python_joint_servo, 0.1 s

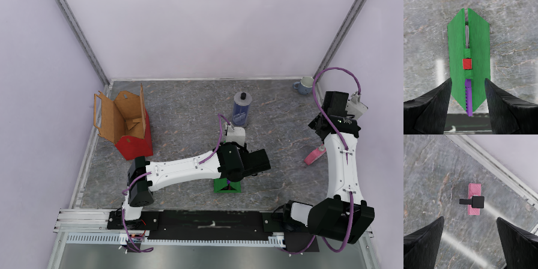R joints -14 71 70 -52 27 32, 274 -431 222, 41 -56 -72, -81 -59 0, 72. L joints -76 112 109 -73 -43 -69, 185 -71 190, 70 0 -71, -3 -100 -2, 44. Camera -153 -5 970, 50 4 -87, 2 -100 -4
right.servo_j([-0.238, 1.237, 1.217, -0.915, 0.478, 0.553])
right.gripper.move(0.072)
left.servo_j([-1.334, 1.961, 1.899, -1.271, -0.754, -1.206])
left.gripper.move(0.044)

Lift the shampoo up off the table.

right.servo_j([-0.240, 1.242, 1.219, -0.914, 0.485, 0.557])
right.gripper.move(0.074)
left.servo_j([-1.334, 1.961, 1.899, -1.271, -0.753, -1.206])
left.gripper.move(0.043)
